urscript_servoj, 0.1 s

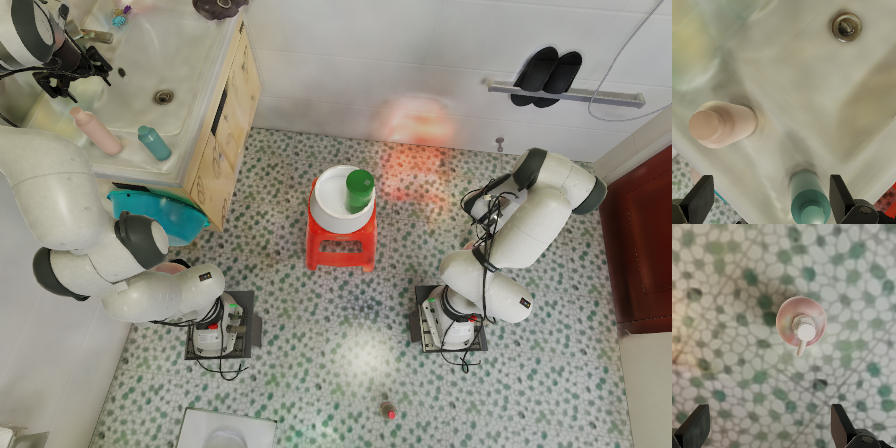R joints -36 45 2 -139 15 181 13, 334 -657 274, -2 5 -100, -89 -47 0, 87. L joints 23 -12 -5 -82 2 80 -17, 457 579 1053, 15 11 -98, 58 -82 -1, 84. Camera -183 -12 1727, 37 -1 -93, -3 -100 0
servoj([-0.6320, 0.7773, 0.0427, -2.4298, 0.2551, 3.1604, 0.2222]) # right
rq_move(5) # right
servoj([0.4045, -0.2071, -0.0852, -1.4378, 0.0401, 1.4017, -0.2957]) # left
rq_move(16) # left

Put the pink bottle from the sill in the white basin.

servoj([-0.6758, 0.8524, 0.0413, -2.3815, 0.2378, 3.2059, 0.1970]) # right
servoj([0.4248, -0.1758, -0.0579, -1.3568, 0.0372, 1.3470, -0.2861]) # left
rq_move(13) # left
